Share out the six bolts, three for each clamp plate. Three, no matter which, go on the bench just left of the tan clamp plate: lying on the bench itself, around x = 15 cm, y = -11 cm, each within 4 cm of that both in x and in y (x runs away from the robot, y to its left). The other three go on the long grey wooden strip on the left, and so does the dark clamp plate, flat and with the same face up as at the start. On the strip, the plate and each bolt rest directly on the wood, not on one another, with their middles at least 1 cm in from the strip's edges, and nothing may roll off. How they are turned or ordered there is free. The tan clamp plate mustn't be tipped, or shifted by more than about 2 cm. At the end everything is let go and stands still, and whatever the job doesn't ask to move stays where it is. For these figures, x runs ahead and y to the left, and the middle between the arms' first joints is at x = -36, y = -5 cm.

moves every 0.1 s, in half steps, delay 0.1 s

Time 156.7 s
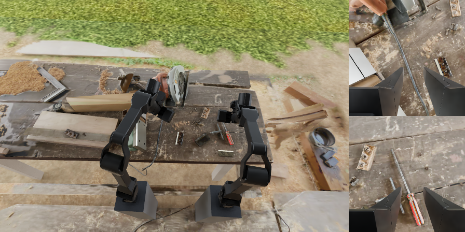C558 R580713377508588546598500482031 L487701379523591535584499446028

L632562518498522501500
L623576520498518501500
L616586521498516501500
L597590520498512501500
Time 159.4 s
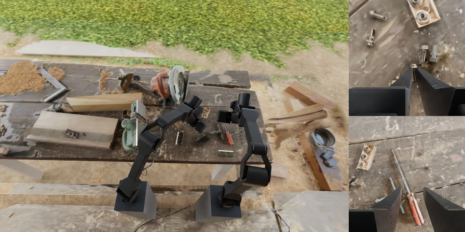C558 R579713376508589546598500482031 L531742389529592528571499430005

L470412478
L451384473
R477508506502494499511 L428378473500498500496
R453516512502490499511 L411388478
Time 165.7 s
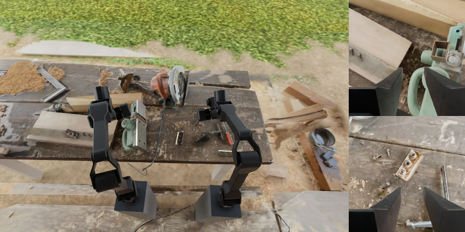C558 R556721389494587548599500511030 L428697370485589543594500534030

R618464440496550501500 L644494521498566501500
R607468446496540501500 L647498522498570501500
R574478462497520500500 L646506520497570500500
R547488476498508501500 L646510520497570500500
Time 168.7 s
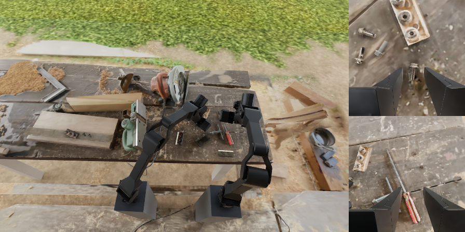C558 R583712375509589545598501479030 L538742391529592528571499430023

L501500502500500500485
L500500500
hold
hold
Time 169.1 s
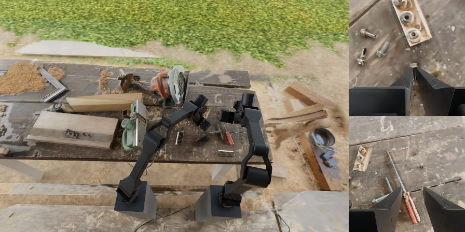C558 R583712375509589545598501479030 L538742391529592528571499430004

L498486497
L496472495
L490454490
L487440487
L487452487
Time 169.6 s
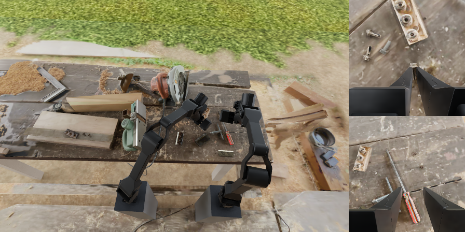C558 R583712375509589545598501479030 L537736390528592528571499430004

L493470491
L496488495
L497496500
hold
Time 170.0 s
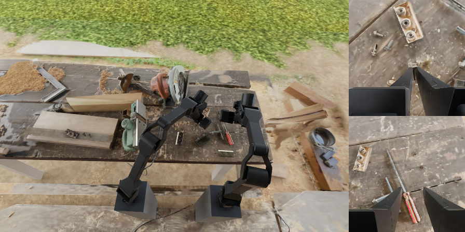C558 R583712375509589545598501479030 L535730388528592528571499430004

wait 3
L481482495
L466468489
L430440482502498499496
L406422475502494499496
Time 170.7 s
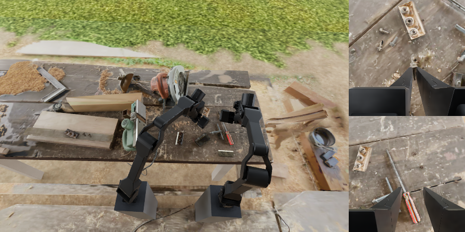C558 R583712375509589545598501479030 L530725387528592528572499430004

L388418471502490499496
L381424472502488499496
L375436471500488500496
L372442471500486500496
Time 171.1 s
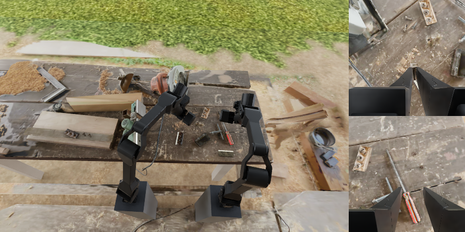C558 R583712375509589545598501479030 L511711383528591531576499434004

L368454472500478500496
L365462474502470499496
L362472477500454500496
L357476478500442500496
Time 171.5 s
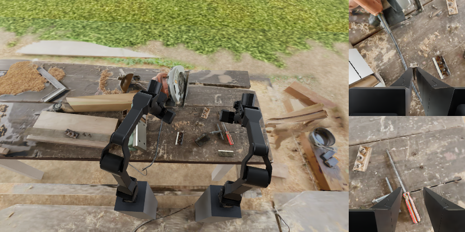C558 R583712375509589545598501479030 L481699377522591536586499450004

L360486478500430500496
L360492478500424500496
L360498478500422500496
L361500479500422500496
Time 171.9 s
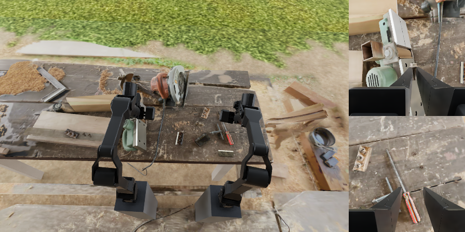C558 R583712375509589545598501479030 L453696373502591542600499496004

L359508479500426500496
L356514479500430500496
L358524475500446500496
L362530477500460500496
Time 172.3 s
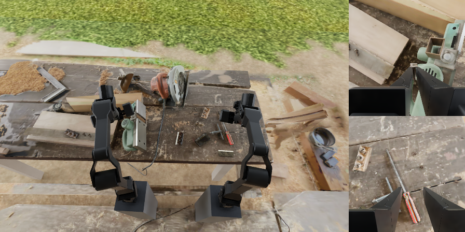C558 R583712375509589545598501479030 L424698368481590538589499545004

L367552477497476500496
L375568477497486500496
L405586480499492498496
L432594482499494498496
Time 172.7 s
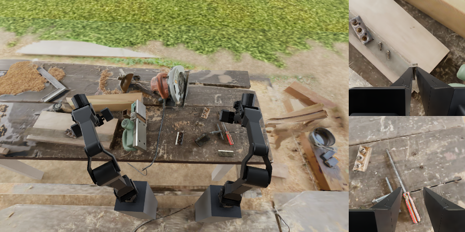C558 R583712375509589545598501479030 L398709363475591533580500559004

L466574489
L481550495
L494522499
L497508500
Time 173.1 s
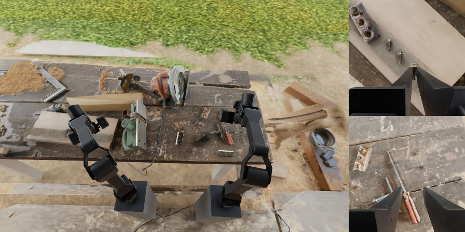C558 R583712375509589545598501479030 L391722361475591533579500561004

hold
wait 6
L501518502
L501536502
L501544502
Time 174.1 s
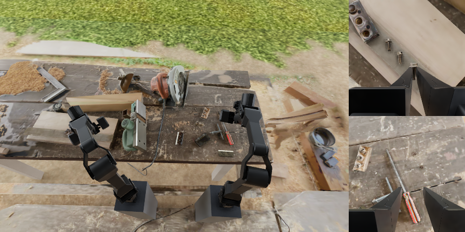C558 R583712375509589545598501479030 L391724361475591533579500561004

L501540502
L501528502
L500520500
L500508500500500500516
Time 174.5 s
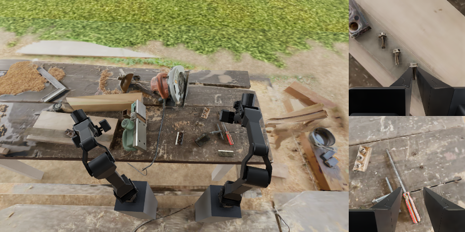C558 R583712375509589545598501479030 L391731361475591533580500561004

L502506499499500498516
L499500498500500500515
hold
hold
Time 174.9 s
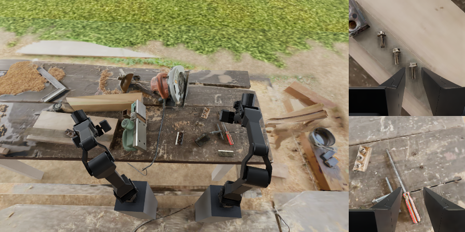C558 R583712375509589545598501479030 L391732361476591532580500561022

hold
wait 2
L503474498
L505448496
L515416483
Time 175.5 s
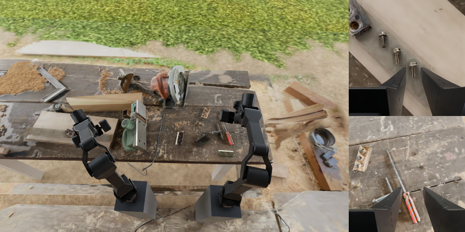C558 R583712375509589545598501479030 L391731361476591532579500561020

L522400467
L522420470
L517452476
L507482489
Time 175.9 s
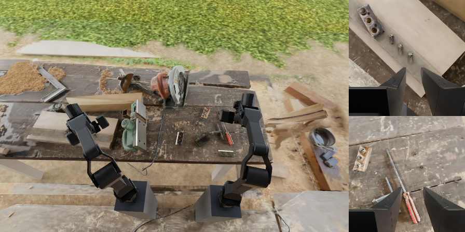C558 R583712375509589545598501479030 L395712356475591533579500561020

L502492496
hold
hold
hold
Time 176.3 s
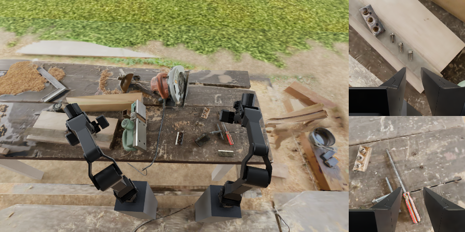C558 R583712375509589545598501479030 L396711355475591533579500561020

hold
hold
hold
hold
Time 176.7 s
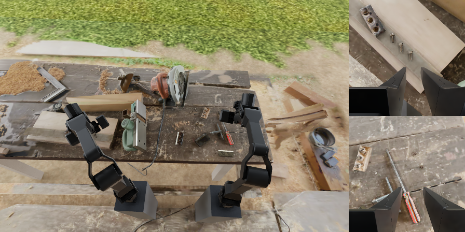C558 R583712375509589545598501479030 L396710355475591533579500561020

hold
hold
hold
hold
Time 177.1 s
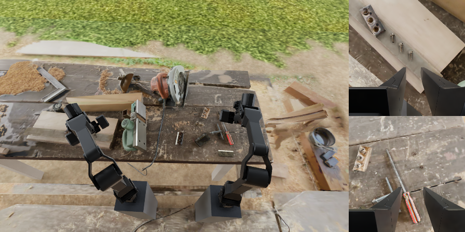C558 R583712375509589545598501479030 L396710355475591533579500561020

hold
hold
hold
hold
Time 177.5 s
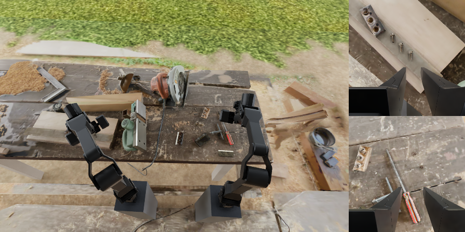C558 R583712375509589545598501479030 L396710355475591533579500561020

done
